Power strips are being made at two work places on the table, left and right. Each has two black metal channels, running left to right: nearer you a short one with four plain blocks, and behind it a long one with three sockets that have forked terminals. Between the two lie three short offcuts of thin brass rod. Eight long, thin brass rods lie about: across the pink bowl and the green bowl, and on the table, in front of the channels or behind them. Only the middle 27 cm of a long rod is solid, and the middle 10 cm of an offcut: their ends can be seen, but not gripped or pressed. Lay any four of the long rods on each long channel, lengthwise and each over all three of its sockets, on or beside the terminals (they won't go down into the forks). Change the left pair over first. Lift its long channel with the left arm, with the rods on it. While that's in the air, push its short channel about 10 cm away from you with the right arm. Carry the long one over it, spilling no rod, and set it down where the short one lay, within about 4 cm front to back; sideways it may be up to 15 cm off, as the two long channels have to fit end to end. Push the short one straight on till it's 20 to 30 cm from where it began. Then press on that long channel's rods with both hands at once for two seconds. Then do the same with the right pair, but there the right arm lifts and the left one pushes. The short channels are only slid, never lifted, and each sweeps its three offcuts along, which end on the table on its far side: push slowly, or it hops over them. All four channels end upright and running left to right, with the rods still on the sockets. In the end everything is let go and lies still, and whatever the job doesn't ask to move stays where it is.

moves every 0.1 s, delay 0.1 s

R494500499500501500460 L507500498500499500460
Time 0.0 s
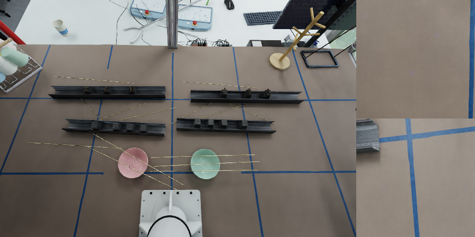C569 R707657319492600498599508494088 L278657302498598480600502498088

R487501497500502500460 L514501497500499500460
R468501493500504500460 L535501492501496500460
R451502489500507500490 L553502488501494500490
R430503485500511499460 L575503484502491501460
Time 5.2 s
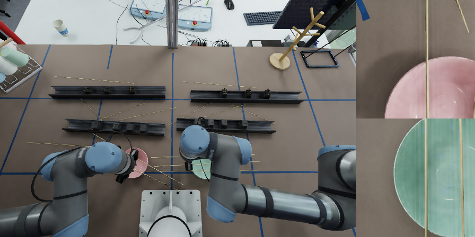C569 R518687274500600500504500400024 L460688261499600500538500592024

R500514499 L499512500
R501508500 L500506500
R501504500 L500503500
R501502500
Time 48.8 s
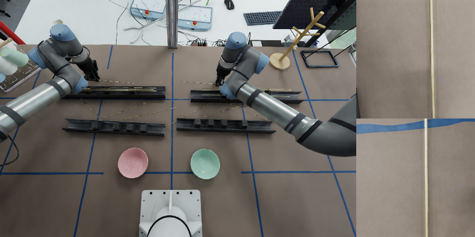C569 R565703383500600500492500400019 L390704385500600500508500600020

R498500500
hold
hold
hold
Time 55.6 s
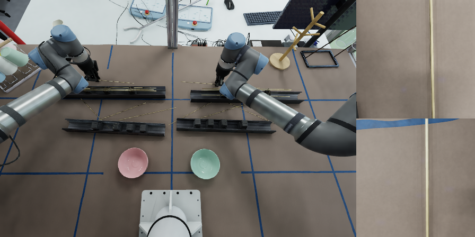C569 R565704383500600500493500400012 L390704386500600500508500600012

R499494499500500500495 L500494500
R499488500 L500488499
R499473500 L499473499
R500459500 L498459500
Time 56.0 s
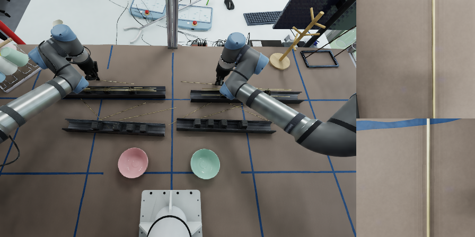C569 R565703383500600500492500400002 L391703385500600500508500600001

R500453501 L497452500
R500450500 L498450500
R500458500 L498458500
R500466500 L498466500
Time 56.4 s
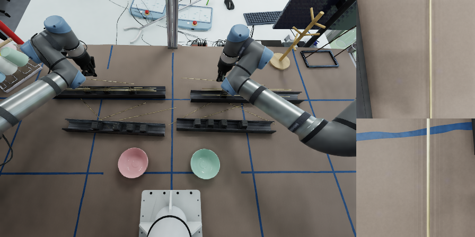C569 R565693383500600500492500400002 L391693385500600500508500600001

R500478500 L497478500
R500486500 L497486500
R500492500 L497492500
R500496500 L497496500
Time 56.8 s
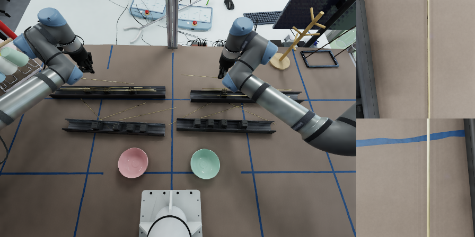C569 R565687383500600500492500400002 L391687385500600500508500600001

R500497500 L498498500
L498499500
L498499500
hold
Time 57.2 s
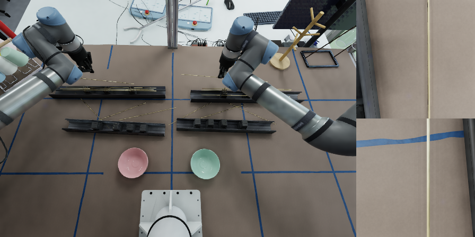C569 R565686383500600500492500400002 L390686385500600500508500600001

hold
hold
hold
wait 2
R503495498 L500508500500500500519
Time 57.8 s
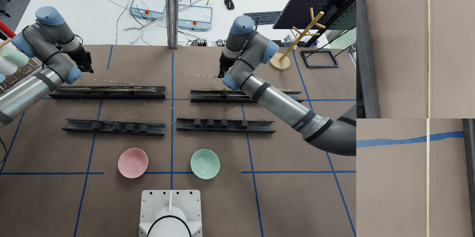C569 R565686383500600500493500400002 L390686385500600500508500600001

R506489496500499500498 L500515501500501500519
R518479486500498500498 L500532501500501500519
R530471476500496500498 L502547500500502500519
R547474462500495500498 L503551500
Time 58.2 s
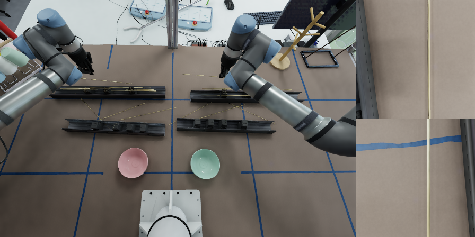C569 R567684382500600500493500400002 L389689386500600500508500600018

R561480450500493500498 L502550500
R565490447500493500498 L502539500
R564498446500494500498 L502528500
R552507456500496500498 L502518500
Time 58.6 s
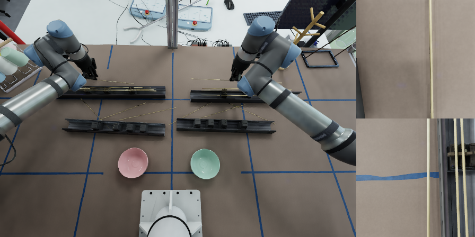C569 R580679372500600500498500400002 L389701386500600500509500600020

R541515465 L502511500
R527516477 L502507500
R517516485 L503504500
R509512491 L503503500
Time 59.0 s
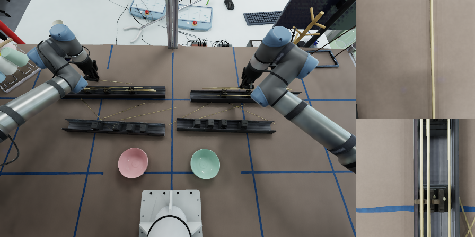C569 R591681363500600500501500400002 L389704386500600500510500600020

R504508495 L503502500
R501504497 L502501499
R500502498 L502501499
hold
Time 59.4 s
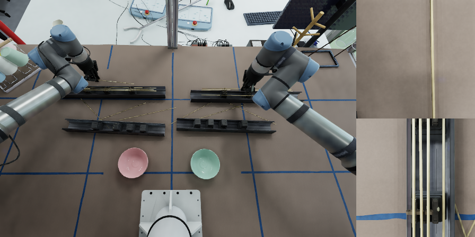C569 R593683361500600500501500400002 L389704386500600500510500600020

hold
hold
hold
hold
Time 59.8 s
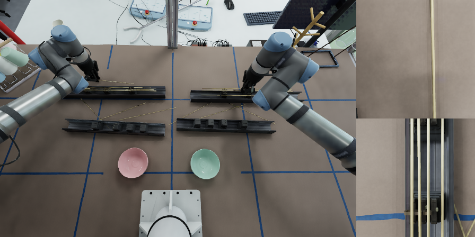C569 R593684361500600500501500400002 L390705385500600500510500600020

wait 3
R497500501
R494499501 L499501501
R492499501
R492500501
R494501500
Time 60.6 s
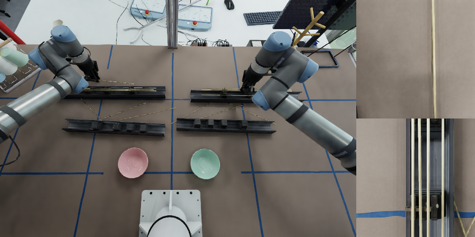C569 R592683361500600500501500400002 L390705385500600500510500600020

R496501500
R497501500
hold
hold
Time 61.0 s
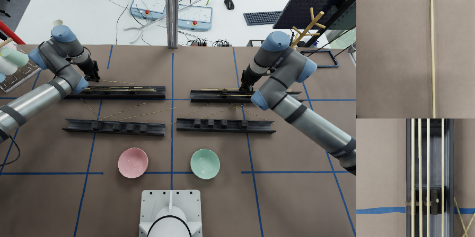C569 R590683361500600500501500400002 L390705386500600500510500600020

hold
hold
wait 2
R501500500500500500518 L501499500500500501480
R501500500500500500518 L501499500500500501481
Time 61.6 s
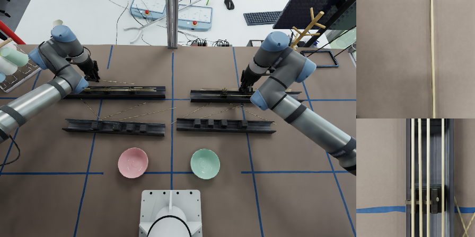C569 R590683361500600500501500400002 L390705386500600500510500600020

R501496500500500500518 L501499500500500501480
R501492500500500500518
R501484500 L501493500
R500476500 L501488500
